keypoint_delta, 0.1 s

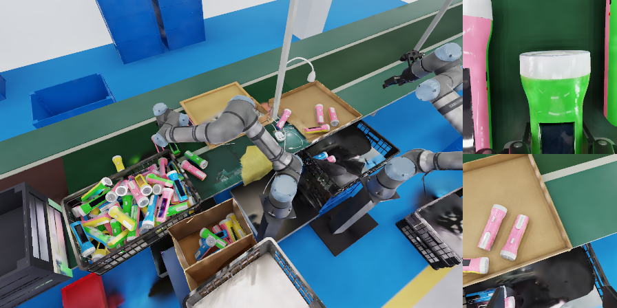R 841 771 1008, -8 88 47, 98 -2 19, 87. L -388 1168 929, 0 100 0, 86 0 50, 42. Camera 1186, 0 81 59, 100 0 0

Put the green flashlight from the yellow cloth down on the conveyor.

R500500500496500499504500501 L500499500513500507488500493
